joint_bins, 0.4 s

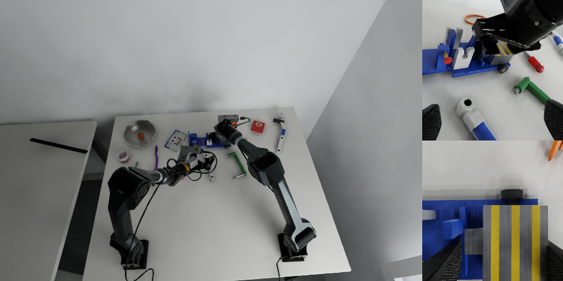R joints 28 139 -115 -10 53 33, 497 -72 33, 35 -2 -94, 0 -100 2, 69. L joints -33 109 -43 12 -34 -32, 369 32 86, 68 -57 -47, -43 -82 38, 94. Camera -187 15 1029, 57 -2 -82, -4 -100 -1

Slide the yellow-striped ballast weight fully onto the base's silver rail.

128 129 127 129 129 127 141 128 128 128 128 128 128 255
